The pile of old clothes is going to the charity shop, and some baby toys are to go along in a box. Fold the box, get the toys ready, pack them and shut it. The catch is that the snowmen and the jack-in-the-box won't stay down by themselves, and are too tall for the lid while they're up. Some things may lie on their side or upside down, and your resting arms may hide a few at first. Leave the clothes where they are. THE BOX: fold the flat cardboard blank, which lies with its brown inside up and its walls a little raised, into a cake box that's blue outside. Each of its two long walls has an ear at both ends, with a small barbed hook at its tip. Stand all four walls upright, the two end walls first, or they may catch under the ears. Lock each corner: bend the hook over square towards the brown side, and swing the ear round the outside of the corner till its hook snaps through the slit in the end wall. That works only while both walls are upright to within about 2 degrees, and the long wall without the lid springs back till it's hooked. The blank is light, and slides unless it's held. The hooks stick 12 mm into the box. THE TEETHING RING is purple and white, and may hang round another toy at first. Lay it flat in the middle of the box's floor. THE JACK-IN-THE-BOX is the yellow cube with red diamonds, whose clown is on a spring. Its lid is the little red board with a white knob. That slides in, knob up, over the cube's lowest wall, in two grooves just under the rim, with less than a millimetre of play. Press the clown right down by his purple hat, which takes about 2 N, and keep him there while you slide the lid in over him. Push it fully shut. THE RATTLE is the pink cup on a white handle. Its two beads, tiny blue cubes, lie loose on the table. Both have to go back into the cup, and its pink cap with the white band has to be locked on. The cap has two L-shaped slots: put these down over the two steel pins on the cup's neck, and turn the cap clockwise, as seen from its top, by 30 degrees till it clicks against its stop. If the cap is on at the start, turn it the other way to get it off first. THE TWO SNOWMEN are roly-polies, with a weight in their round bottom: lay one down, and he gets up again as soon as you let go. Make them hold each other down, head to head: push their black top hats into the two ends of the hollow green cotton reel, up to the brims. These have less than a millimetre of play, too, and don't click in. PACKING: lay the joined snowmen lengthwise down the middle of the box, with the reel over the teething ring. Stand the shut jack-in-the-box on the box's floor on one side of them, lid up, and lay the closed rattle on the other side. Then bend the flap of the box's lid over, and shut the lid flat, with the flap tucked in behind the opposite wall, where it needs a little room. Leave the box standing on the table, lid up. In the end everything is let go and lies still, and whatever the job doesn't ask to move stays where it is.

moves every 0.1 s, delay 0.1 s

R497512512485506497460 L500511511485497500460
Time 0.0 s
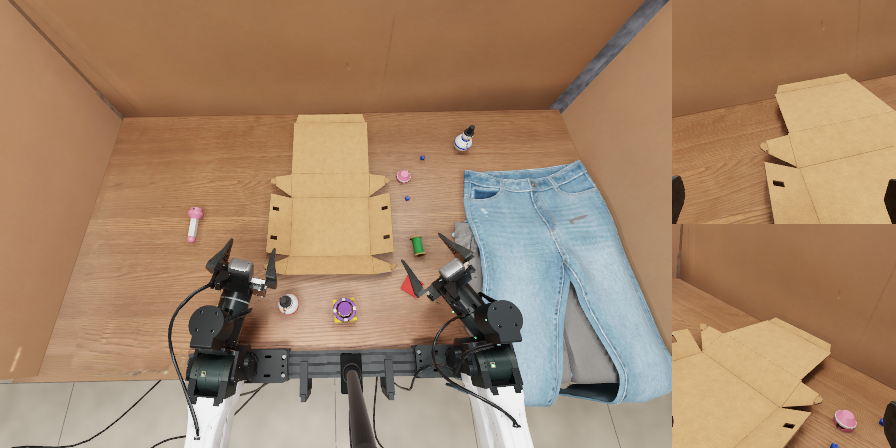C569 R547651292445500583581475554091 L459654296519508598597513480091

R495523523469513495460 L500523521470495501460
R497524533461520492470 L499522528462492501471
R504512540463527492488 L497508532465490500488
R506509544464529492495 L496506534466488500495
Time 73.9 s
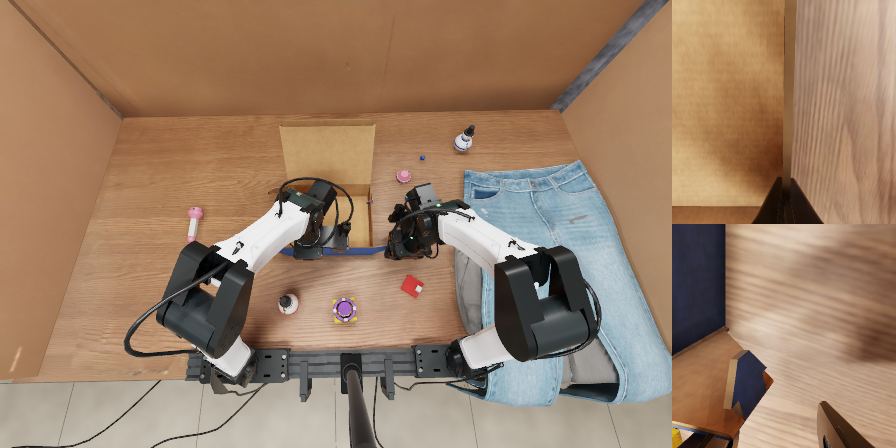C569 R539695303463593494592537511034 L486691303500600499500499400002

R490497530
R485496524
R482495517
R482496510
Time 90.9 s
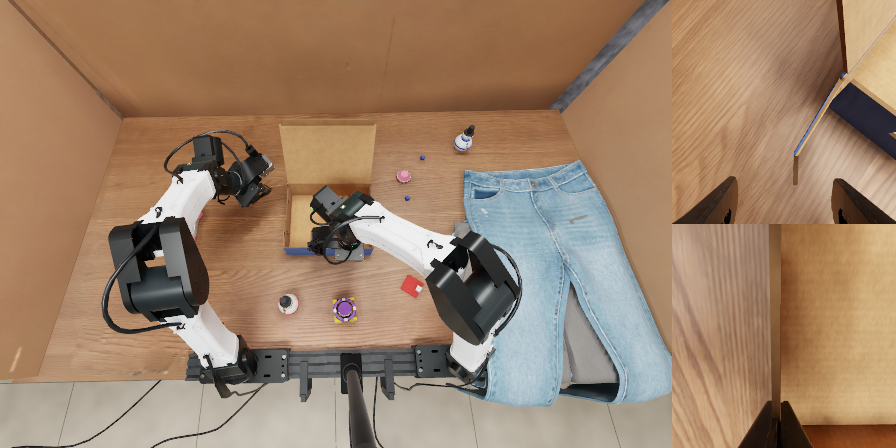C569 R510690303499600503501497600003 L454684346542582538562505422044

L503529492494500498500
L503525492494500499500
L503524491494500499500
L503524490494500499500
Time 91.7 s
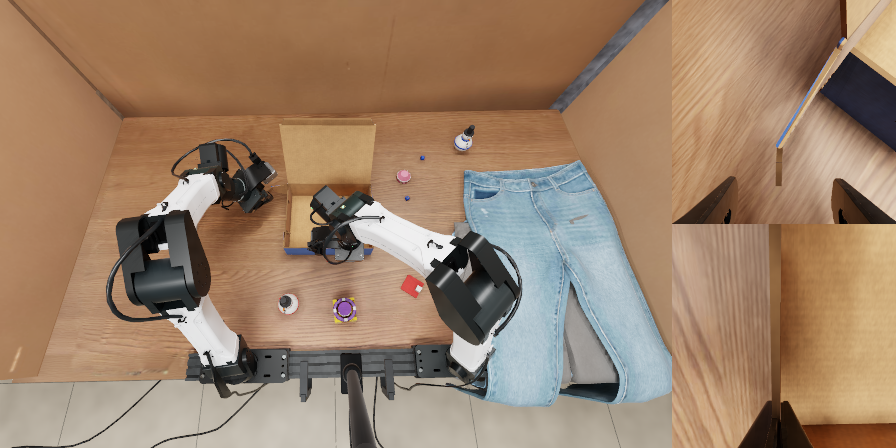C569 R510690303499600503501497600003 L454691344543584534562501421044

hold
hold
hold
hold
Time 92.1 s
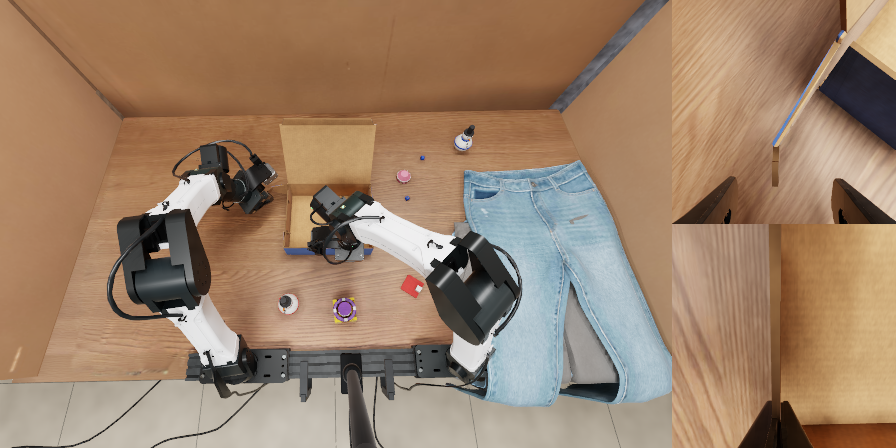C569 R510690303499600503501497600003 L454691344543584534562501421044

hold
hold
L502499504500502500460
L502499508500504500460
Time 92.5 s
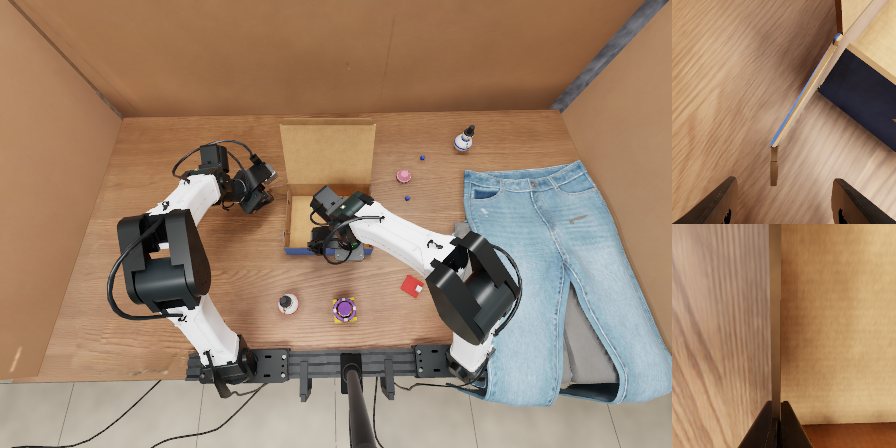C569 R510690303499600503501497600003 L455691344543584534561500421019

L502498509500504501481
L501496509501503501500
L501495507
L500495506
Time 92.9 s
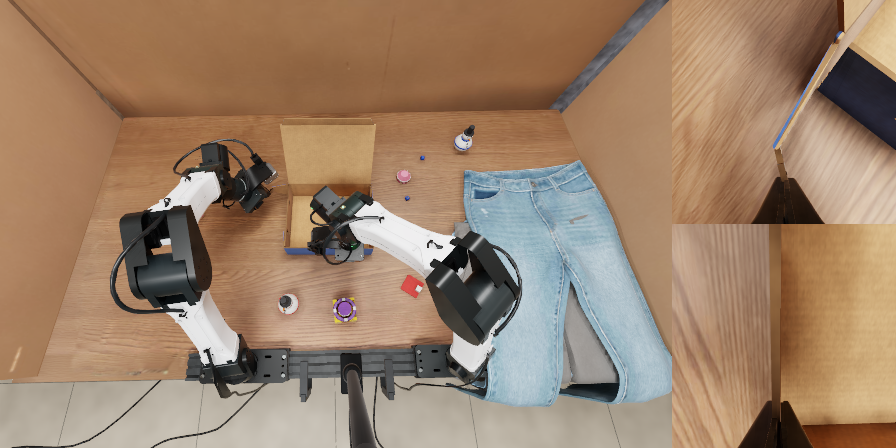C569 R510690303499600504502496600003 L455692344544584532560499420003

L501495505503485501498
L502495504504468500498
L502495497501454499498
L502495491498446498498
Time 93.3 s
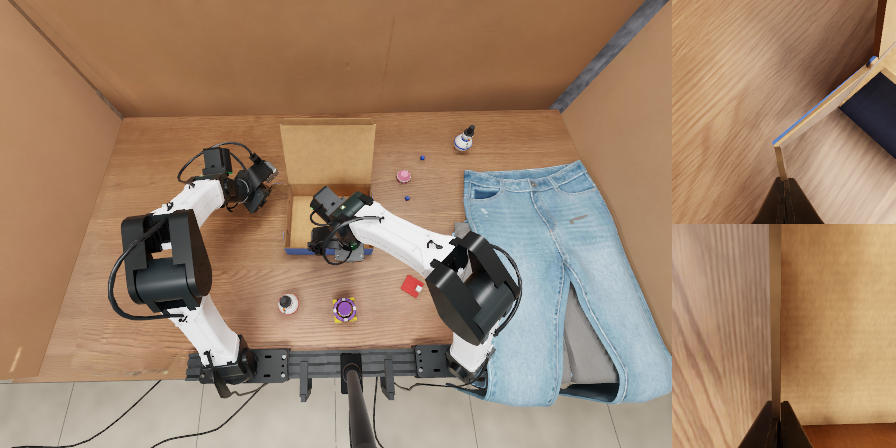C569 R510690303499600504502496600003 L456692347536581546576504435003

L501495493498442497498
L501496494499440495498
L500496495500439494498
L499496496502438493498
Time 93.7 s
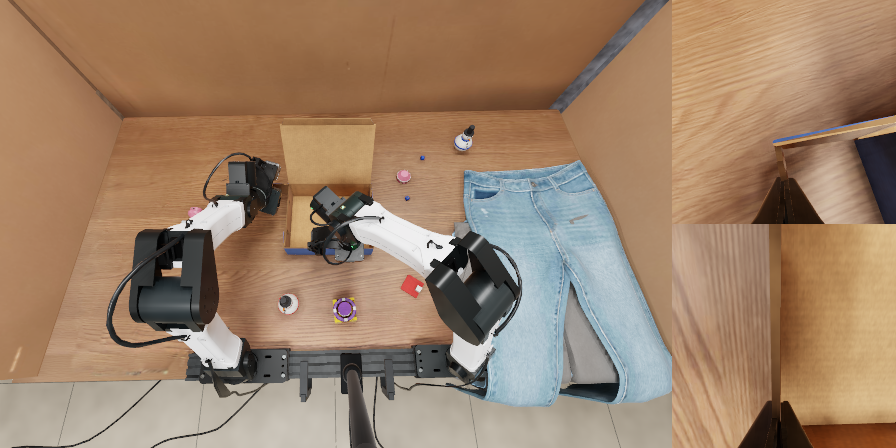C569 R510690303499600504502496600003 L458692346507581558598504482003

L497495496503447493498
L495495497504456494498
L493495499504471496498
L493495502504481498498
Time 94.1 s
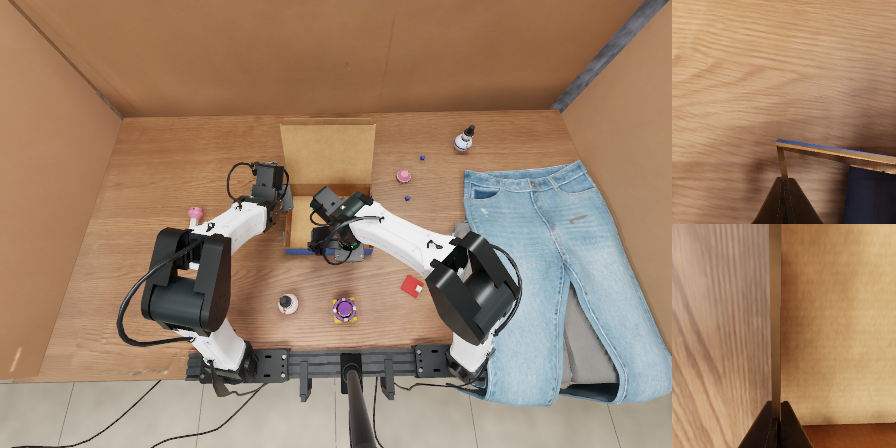C569 R510690303499600504502496600003 L460692344487581558598500522002

L493495503503487498498
L494495503503490499498
L494495504502492499498
L494495504502493500498
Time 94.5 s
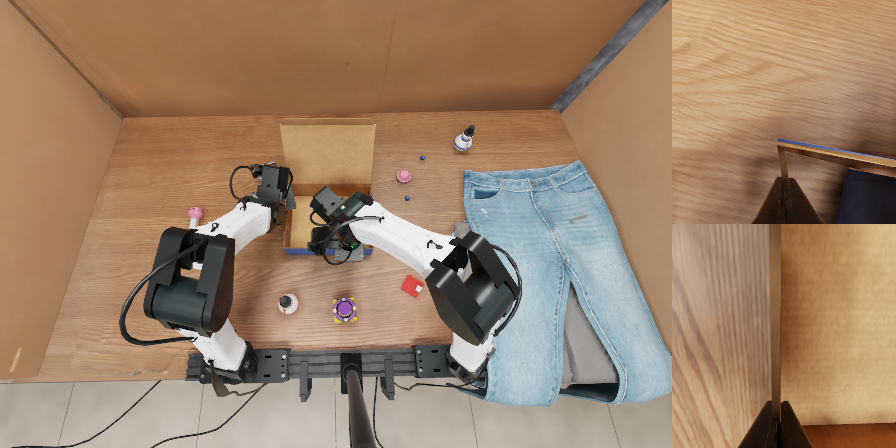C569 R510690303499600504502496600003 L460692344485580557596499527002

L494495504502494500498
L494495503502495500498
L494496503502496500498
L495496503502497501498
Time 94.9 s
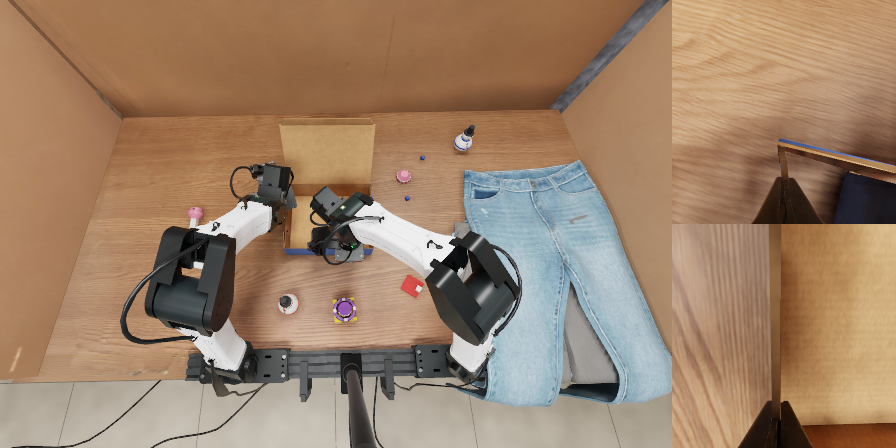C569 R510690303499600504501496600003 L460692344483581557595498530003

L496496503
L496496503
L497496503
L497497502
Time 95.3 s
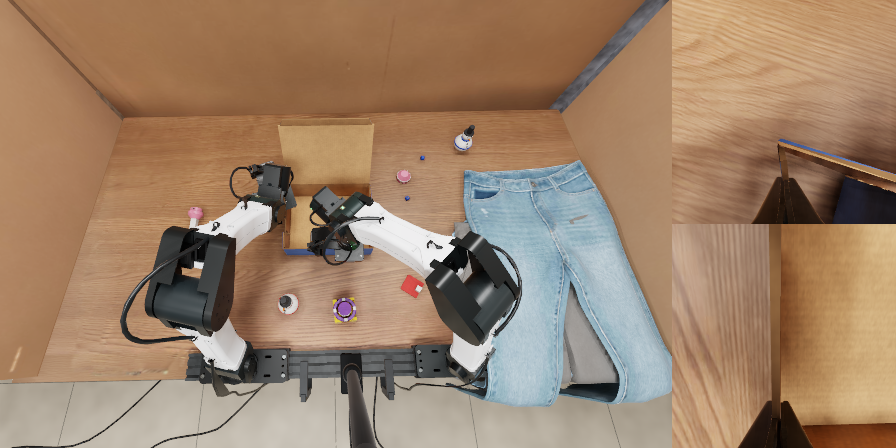C569 R510690303499600504500496600003 L459692344482580557595498532003

L498497502
L498497502
L498497502
L498497502
L498498502
L498498501
L498498501
L498498501
L499498501
L499498501
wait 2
L500499501500501500532
L499499501500500500532
L503501498499502500519
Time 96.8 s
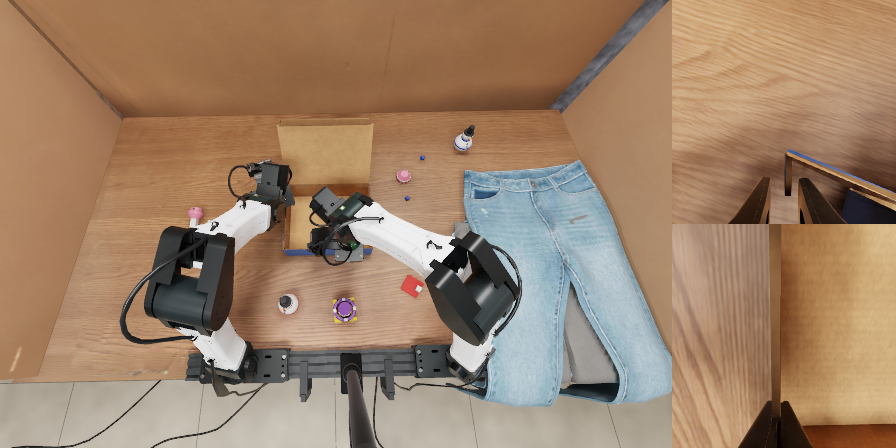C569 R510690303499600504500496600003 L456690346478578559593499536033

L511506494498504498500
L512506494498505498500
L511506494498504498500
L510493491498503498500
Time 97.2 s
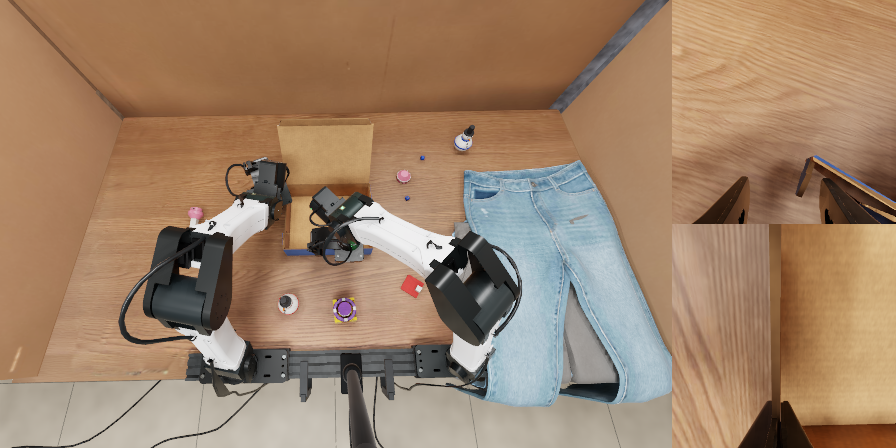C569 R510690303499600504500496600003 L455690346478578559593500535033

L511480487498503498500
L508471490498503497500
L506466498501502496500
L503476516492508485500
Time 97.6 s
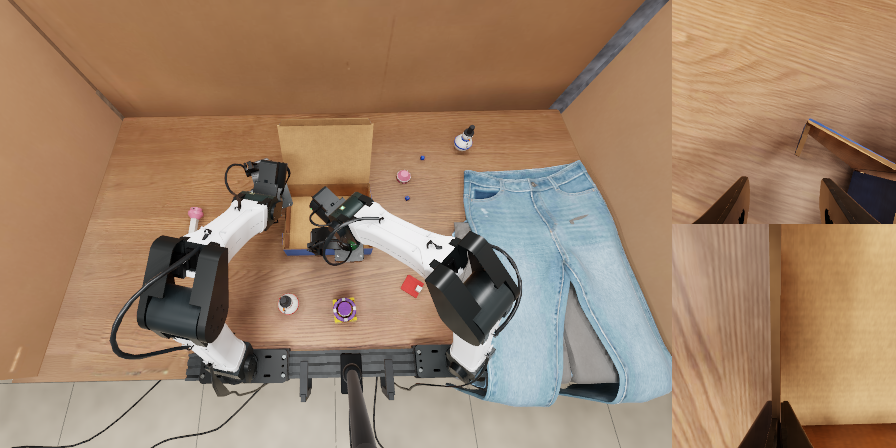C569 R510690303499600504500496600003 L457685342480581555594501533033

L501486529482515475500
L500495541476520466500
L503509540473524462500
L512520530477523465500
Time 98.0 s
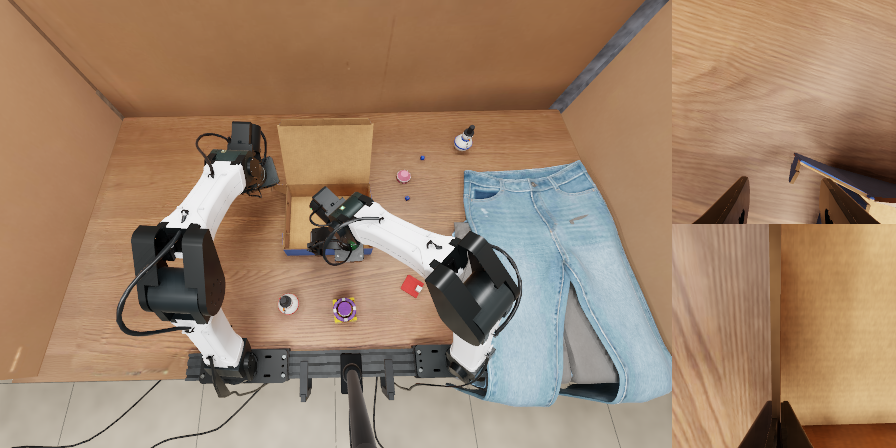C569 R510690303499600504500496600003 L453680351507595530596485525033

L516523524484520470500
L516528512489515479500
L513533506492510486500
L508530499494506491500
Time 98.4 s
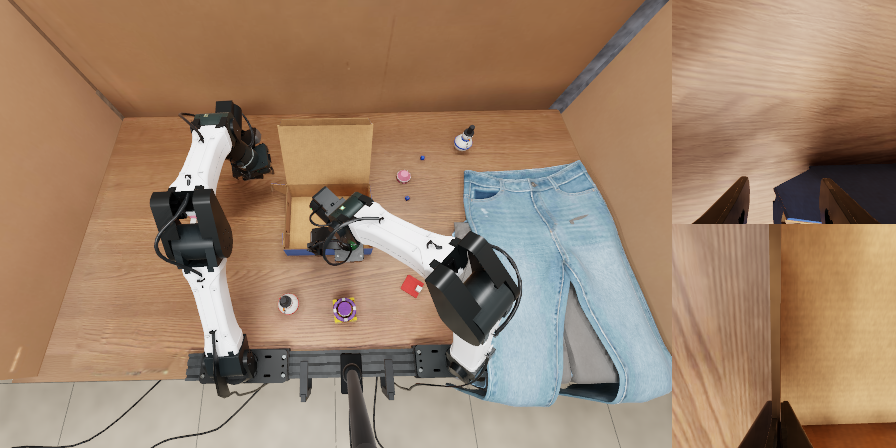C569 R510690303499600504500496600003 L456688357531594511593467514033

L504524497495503494500
L501515487496502495500
L500510477497500496500
L500508466497500496500
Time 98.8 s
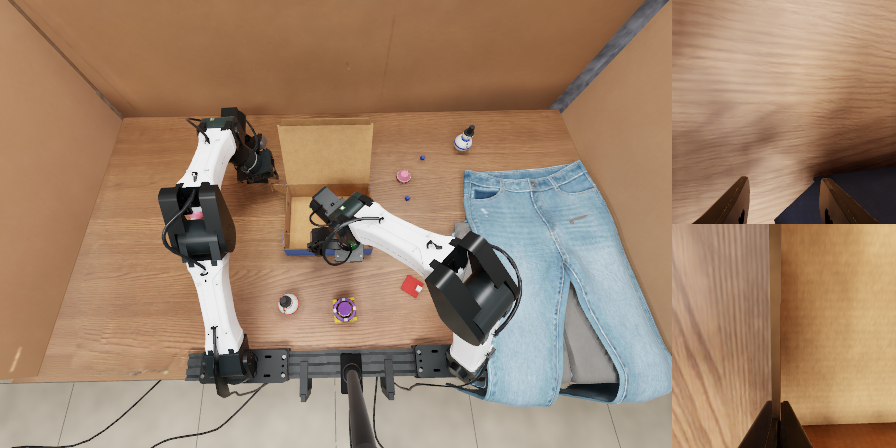C569 R510690303499600504500496600003 L457696354534594506593465512033

L499495465499499497500
L504487469501499497500
L509488470
L514492474499500497500
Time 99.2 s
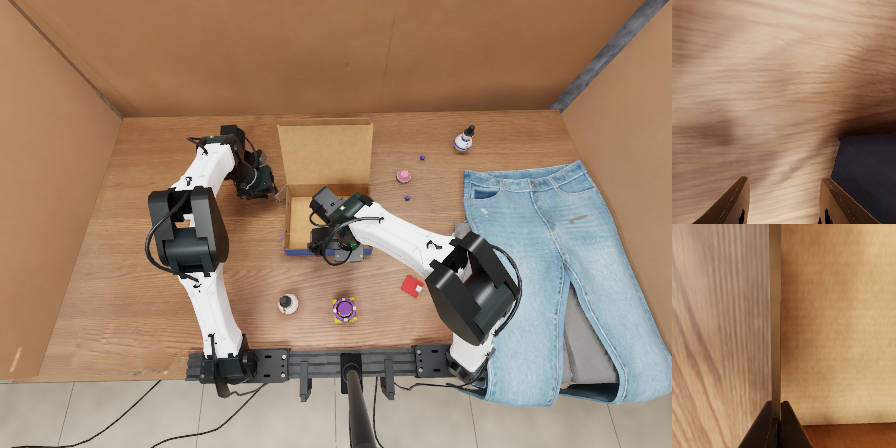C569 R510690303499600504500496600003 L457696344534594506593465513033

L518494479498500497500
L520495486499499497500
L523494488499499497500
L522494489499499497500
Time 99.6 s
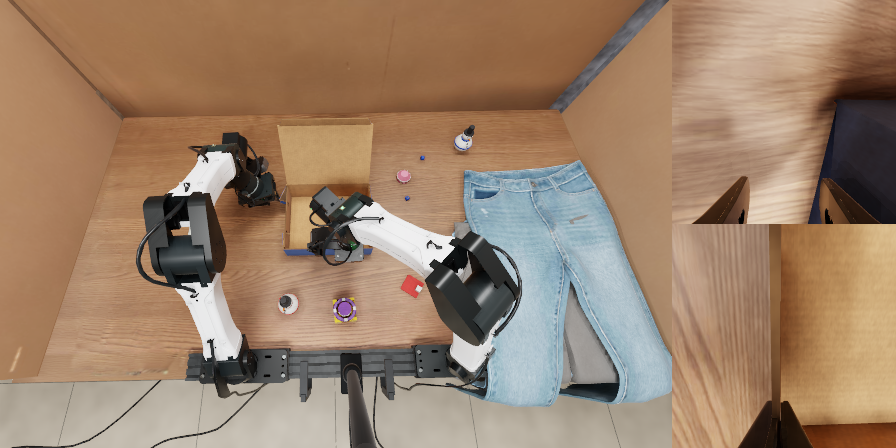C569 R510690303499600504500496600003 L460696340535594506593465512033

L519494490499498497500
L515494491499498497500
L515494491498499496500
L515495492498500496500
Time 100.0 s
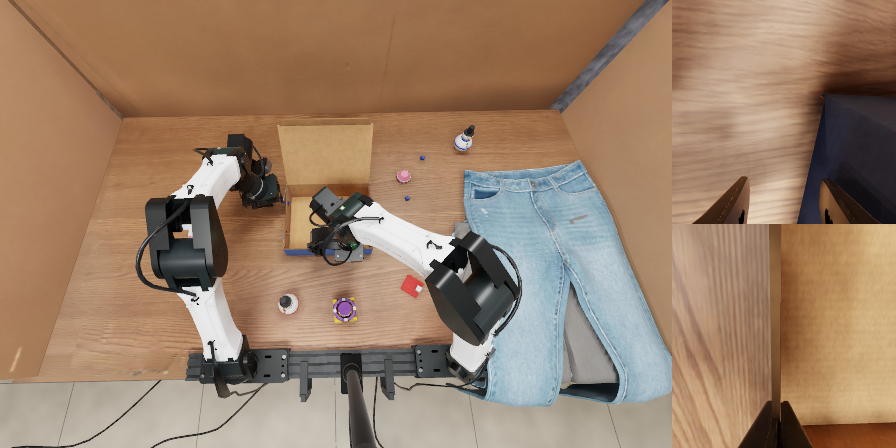C569 R510690303499600504500496600003 L461695339533594507593466514033

L515495492498500496500
L515495492498501496500
L515495492498501495500
L514495493498501495500
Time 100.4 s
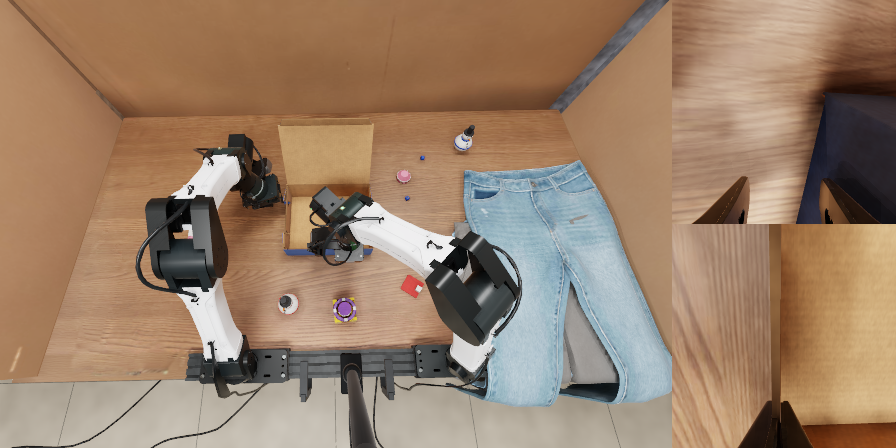C569 R510690302499600504501496600003 L461695339533594507593467514033

L512496495499501495500
L511496497500501496500
L508497498500501496500
L505497500500500497500
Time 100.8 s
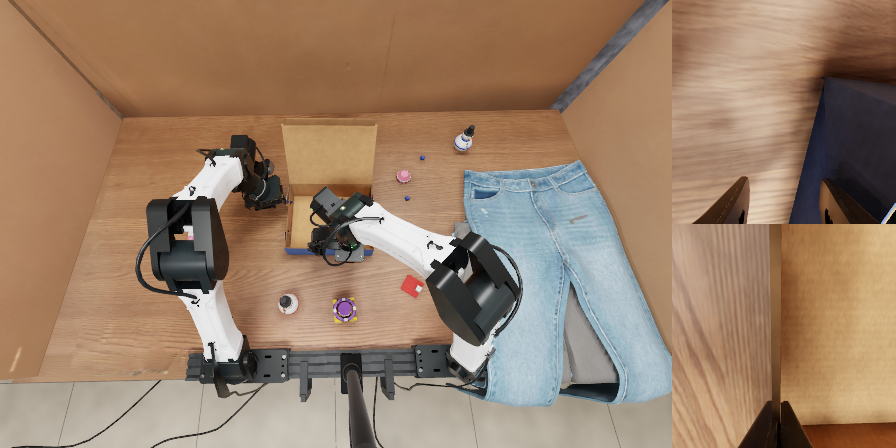C569 R510690302500600504503496600003 L464695338535594506593465514033

R499500501501497500498 L503498501
R499500502501496500498 L502498501
R498500501501496500498
R498500502501495500498
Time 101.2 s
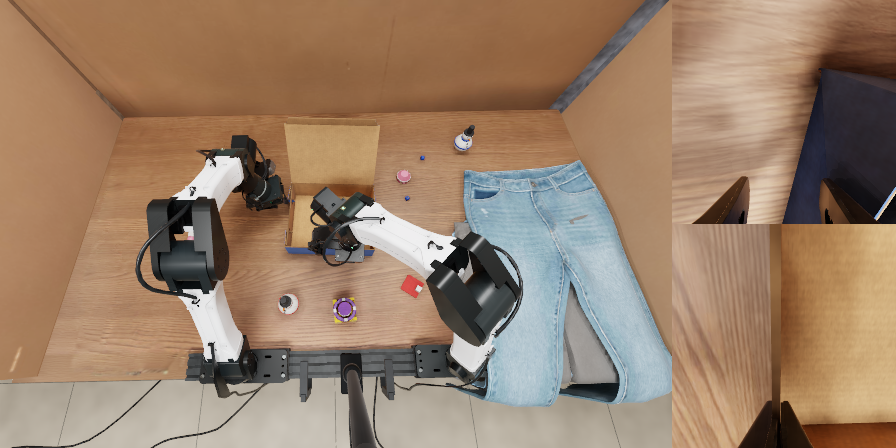C569 R511690302500600504505496600003 L465694338536593506592463514033

R498500502501495500498
R498500502501495500498
R498500502501495500498
R498500502501495500498 L501500500
R498500502501495500498 L502501498
R498500502501495500498 L503503496
R498500501501495500498 L503504496
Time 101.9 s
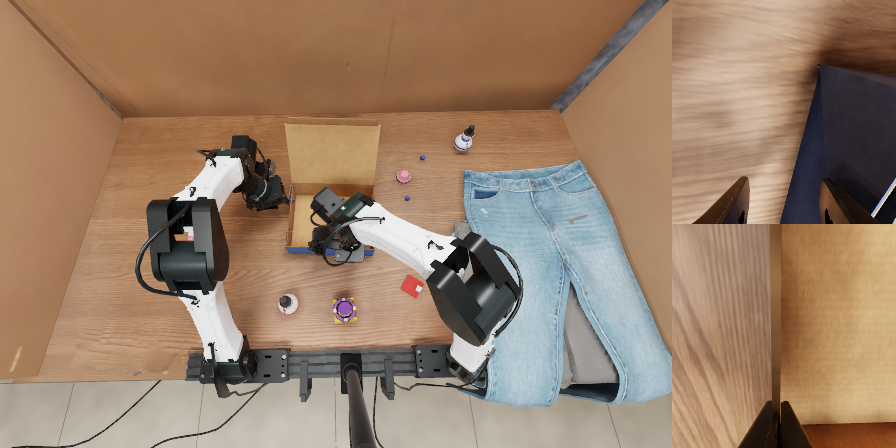C569 R511690302500600504505496600003 L465694337537593506592463514033

R498500501501495500498 L502505497
R498500502501495500498 L502505498
R497500501501495500498 L501505498
R497500502501495500498 L501505498
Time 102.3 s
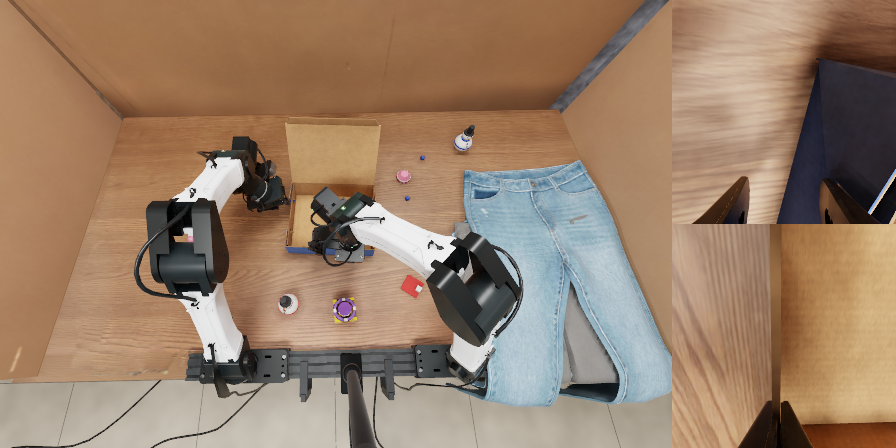C569 R511690302500600504505496600003 L465694337537593506592462515033

R497500502501495500498 L501505498
R497500502501495500498 L501505498
R497500502501495500498 L501504499
R497500502501495500498 L499504499
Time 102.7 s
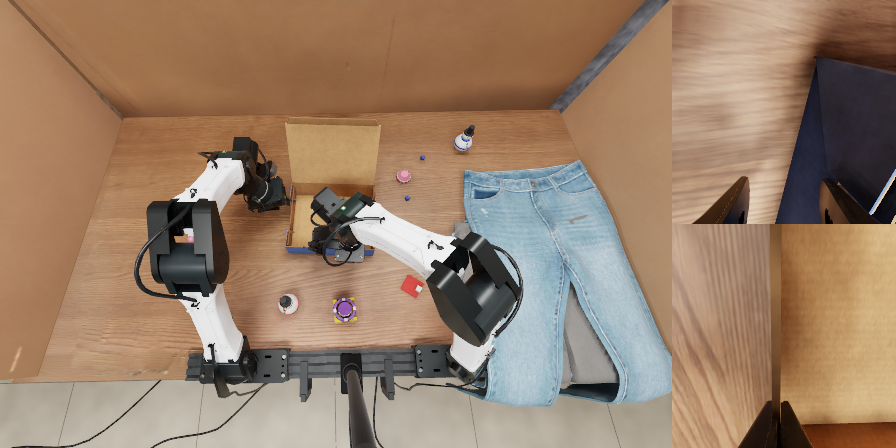C569 R511690302500600504505496600003 L466694336537593506592462514033

R497500502501495500498 L498503500
R497500502501495500498 L498503500
R497500502501495500498 L498503501
R497500501501494501498 L495502502
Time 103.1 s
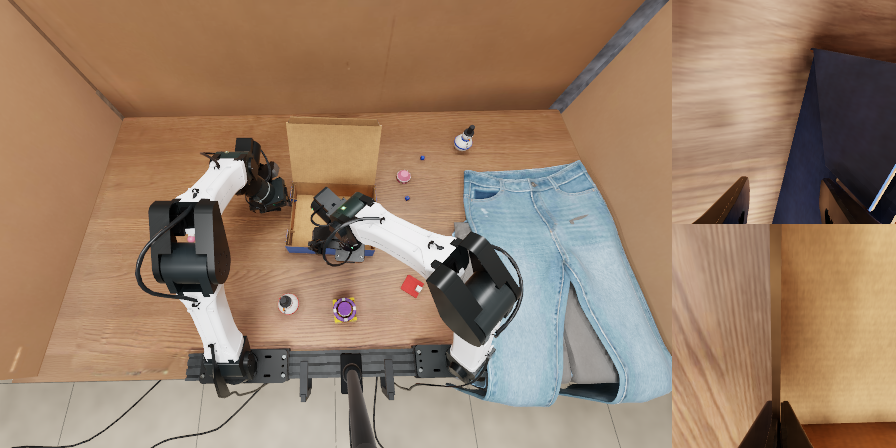C569 R511690302500600504506496600003 L467694336537593506592462513033

R497500501500494501498 L495502502
R497500501500494500498 L495502502
R497500501500494500498 L486500502
R497500501501494501498 L477498502
R497500501501494501498 L478495509
R497500501500494500498 L479493517
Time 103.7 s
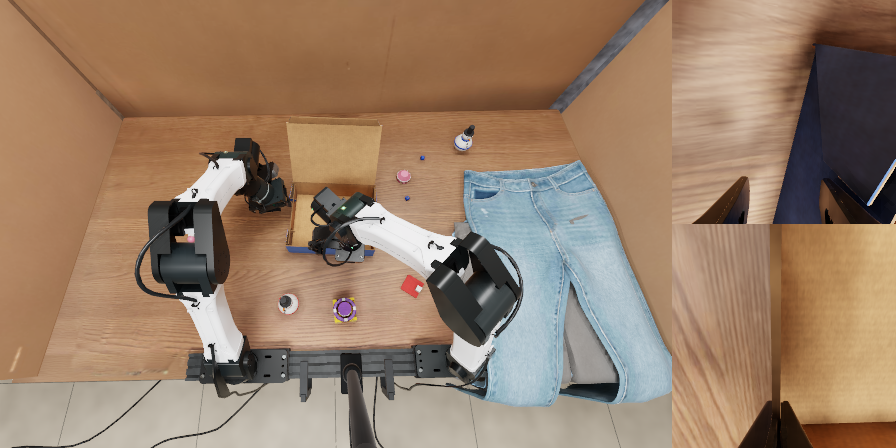C569 R511690302500600504506496600003 L466693335538592504591461514033

R497500501500494500498 L486495520
R497500501501494501498 L492501514
R497500501501494501498 L496505507
R497500501500494500498 L499506504499499503500
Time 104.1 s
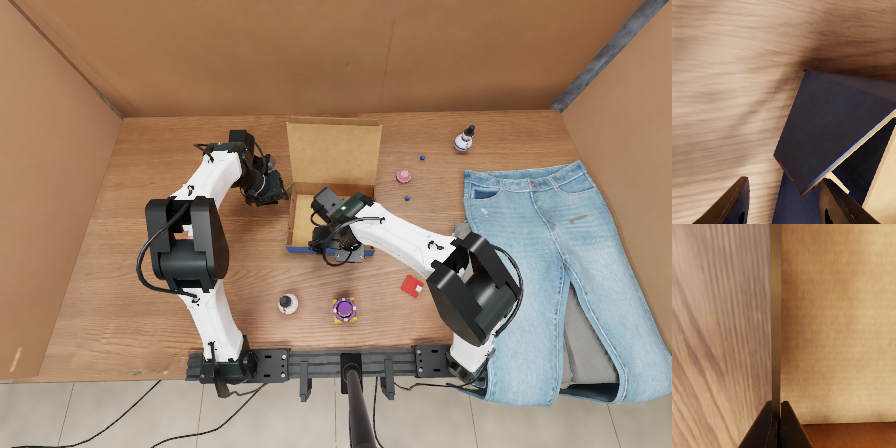C569 R511690302500600504506496600003 L465691340539592506591460512033

R497500501500494500498 L498506503499498503500
R497500501500494501498 L500508502499499503500
R497500501501494501498 L500509501499498503500
R497500501500494500498 L498509500498498503500
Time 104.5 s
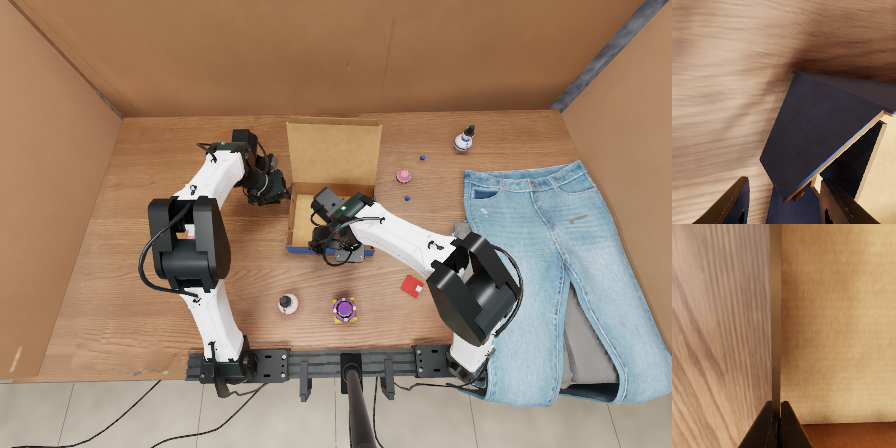C569 R511690302500600504506496600003 L467691340539592507591460512033

R497500501500494500498 L499511497498498503500
R497500501501494501498 L502512496498499503500
R497500501501494501498 L501512495497499503500
R497500501500494500498 L501509495497499502500
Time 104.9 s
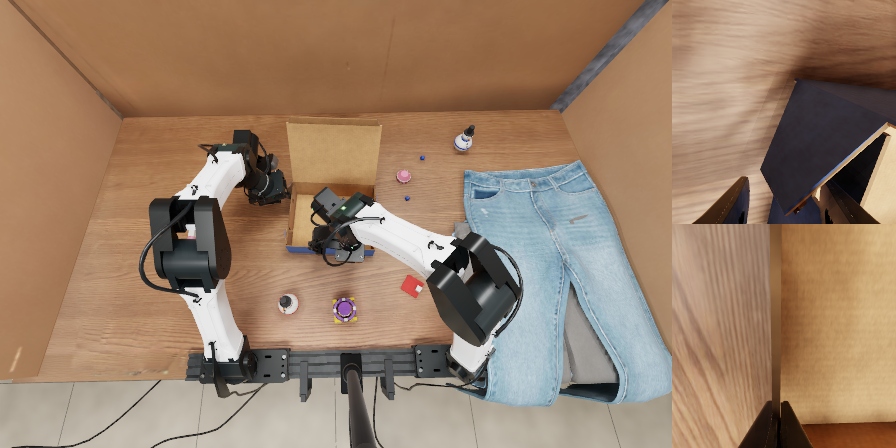C569 R511690302500600504506496600003 L467692340538592508591461512033

R497500501500494500498 L501508496497499502500
R497500501501494501498 L501508495497500502500
R497500501501494501498 L501508496497500502500
R497500501500494500498 L501508496498500502500
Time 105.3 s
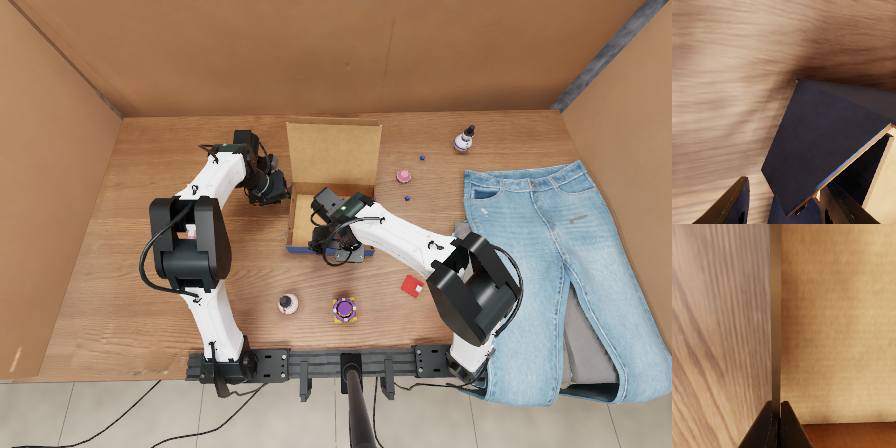C569 R511690302500600504506496600003 L467692340538592508591461513033

R497500501500494500498 L501508496
R497500501501494501498 L501507496
R497500501501494501498 L501505498
R497500501500494500498 L501504498
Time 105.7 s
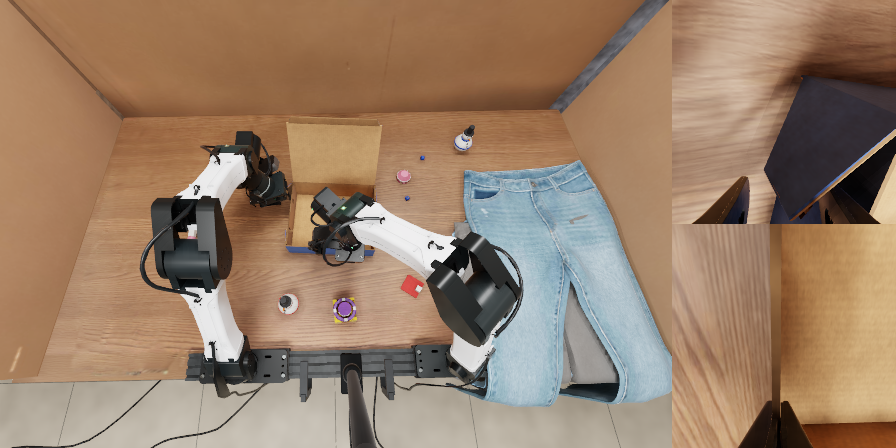C569 R511690302500600504506496600003 L467693340537593507592463513033

R497500501500494500498 L501504498
R497500501501494501498 L501502499
R497500501501494501498 L500501499
R497500501500494500498
